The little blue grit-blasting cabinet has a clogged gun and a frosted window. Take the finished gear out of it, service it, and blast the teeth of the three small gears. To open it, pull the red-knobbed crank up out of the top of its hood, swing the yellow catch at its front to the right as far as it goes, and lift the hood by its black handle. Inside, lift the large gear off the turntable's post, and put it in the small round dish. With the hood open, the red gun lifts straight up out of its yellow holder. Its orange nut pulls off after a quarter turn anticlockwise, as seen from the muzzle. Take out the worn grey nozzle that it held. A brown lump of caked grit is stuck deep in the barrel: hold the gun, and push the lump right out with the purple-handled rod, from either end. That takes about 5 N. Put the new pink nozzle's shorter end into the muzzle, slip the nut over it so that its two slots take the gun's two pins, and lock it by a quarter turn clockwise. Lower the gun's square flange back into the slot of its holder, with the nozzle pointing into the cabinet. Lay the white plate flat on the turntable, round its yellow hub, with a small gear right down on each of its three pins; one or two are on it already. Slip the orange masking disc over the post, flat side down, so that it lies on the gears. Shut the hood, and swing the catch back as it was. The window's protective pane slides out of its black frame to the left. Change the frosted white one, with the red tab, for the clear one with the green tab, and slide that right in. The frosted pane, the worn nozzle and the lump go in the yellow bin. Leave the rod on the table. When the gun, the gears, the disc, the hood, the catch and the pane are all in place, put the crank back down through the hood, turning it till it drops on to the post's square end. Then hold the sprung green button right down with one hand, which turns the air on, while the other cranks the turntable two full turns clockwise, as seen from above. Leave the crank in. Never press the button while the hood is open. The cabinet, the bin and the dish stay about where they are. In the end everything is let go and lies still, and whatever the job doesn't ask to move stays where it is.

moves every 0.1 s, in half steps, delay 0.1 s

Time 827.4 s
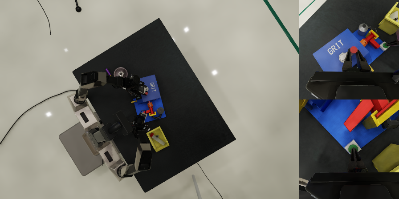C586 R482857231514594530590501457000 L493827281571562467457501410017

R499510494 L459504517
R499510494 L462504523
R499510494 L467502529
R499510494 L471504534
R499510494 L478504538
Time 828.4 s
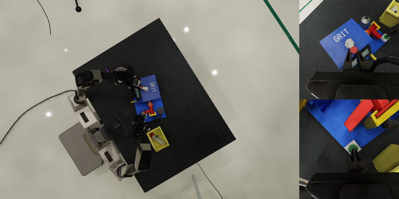C586 R482857231514594530590501457000 L484827293570562465456499410017

R499510494 L523506538
R499510494 L528506534
R499510494 L533504526
R499510494 L538506519
R499510494 L539504510
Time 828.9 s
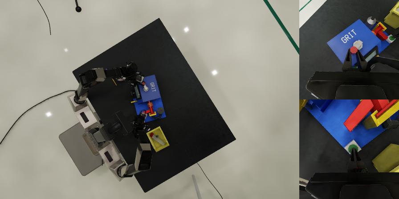C586 R482857231514594530590501457000 L490827299570563466457499410017

R499510494 L533506504
R499510494 L527506503
R499510494 L522504499
R499510494 L517504499
R499510494 L517504496
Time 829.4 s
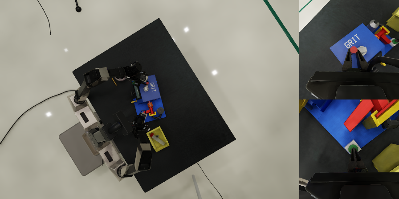C586 R482857231514594530590501457000 L496827300570563466457499410017

R499510494 L513504499
R499510494 L514504497
R499510494 L514504497
R499510494 L511504498
R499510494 L507504500
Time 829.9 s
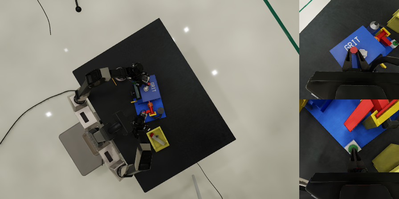C586 R482857231514594530590501457000 L498827298569563466457499410017

R499510494 L503504502
R499510494 L502504504
R499510494 L502504504
R499510494 L503504502
R499510494 L502504501
R499510494
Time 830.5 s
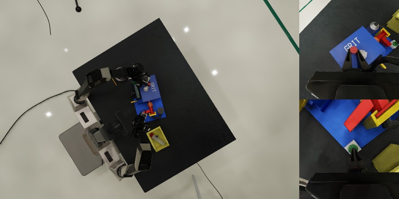C586 R482857231514594530590501457000 L499827298569563466457499410017

R499510494
R499510494
R499510494
R499510494
R499510494
R499480494494498501520 L502500501500500500528
R499450494494498501520 L500500500500500500528
R498444499500500500515 L498500496497500501522
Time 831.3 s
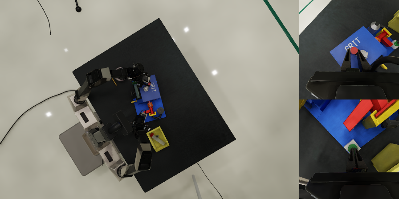C586 R483855230513595527590500457011 L499828298569564467457500410030

R495432492 L496490495498502499505
R499422483 L498488496
R499426483 L498490496
R499432476507500500500 L483482504
R497436460 L472472511
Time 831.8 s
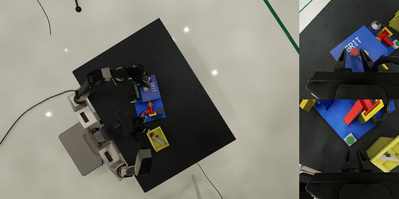C586 R482843226513596526591499458020 L499828298569564467457499410044

R495436452 L451468521500492500500
R497434453 L436472523499486502500
R497452467 L447480516499488502500
R499472487 L447486514502484501500
R500484500 L437494514502478504500
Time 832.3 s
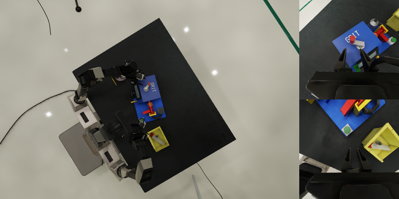C586 R481832216513596527591499458020 L488823303571564471463499407044

R501490503 L429504515501476506500
R501490503 L431494516502476501500
R501490503 L428496516502476504500
R501490503 L432498514502478504500
R499492502 L459496509502486501500
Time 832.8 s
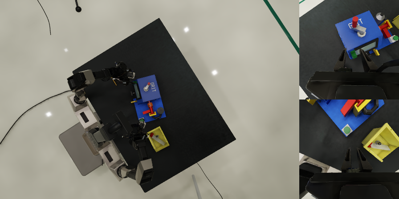C586 R481832216513595527591500458020 L472824306572568486483498402044

R500496500 L467498507502488501500
L469500509502488501500
L465504506501488503500
L472498506502490501500
L478498505502492501500
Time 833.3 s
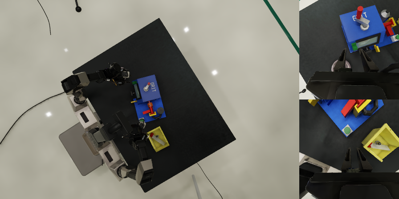C586 R481831216513595528591500458020 L464824308572569494493498400044

L481500504499492502500
L482500505499494502500
L482500505502494501500
L483500504502494501500
L486502503
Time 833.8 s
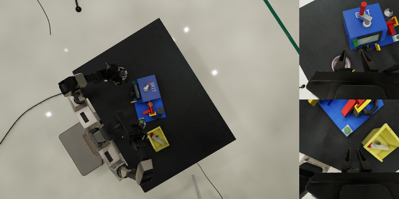C586 R481831216513595528591500458020 L460823309572569498498498400044

L493500503
hold
hold
hold
hold
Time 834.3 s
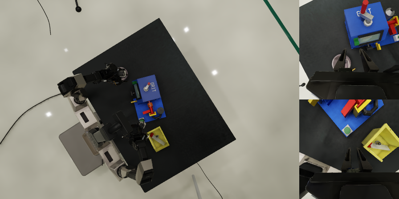C586 R481831216513595528591500458020 L459823310572570499500499400044

hold
hold
hold
hold
hold
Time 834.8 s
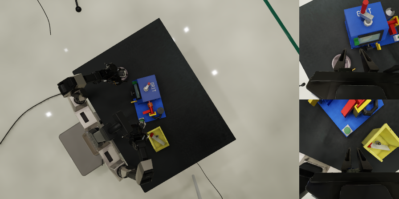C586 R481831216513595528591500458020 L459823310572570499500499400044

hold
hold
hold
hold
hold
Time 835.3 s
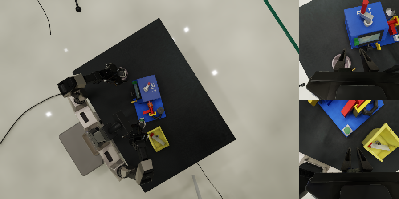C586 R481831216513595528591500458020 L459824310572570499500499400044

done
